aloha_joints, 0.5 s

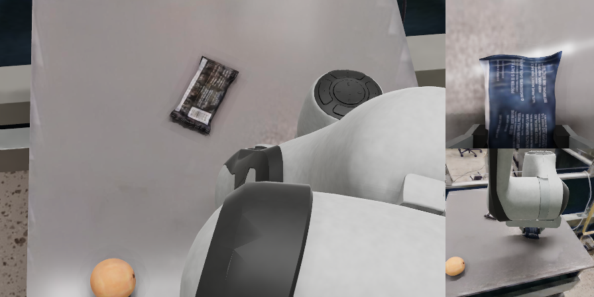R joints -17 27 7 -136 -12 162 50, 484 -68 37, -2 -1 -100, -6 -100 1, 49. Camera 156 31 908, 41 4 -91, 9 -100 0
[-0.296, 0.479, 0.125, -2.378, -0.217, 2.831, 0.873, 0.62]

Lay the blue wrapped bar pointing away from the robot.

[-0.324, 0.474, 0.122, -2.449, -0.256, 2.911, 0.814, 0.57]
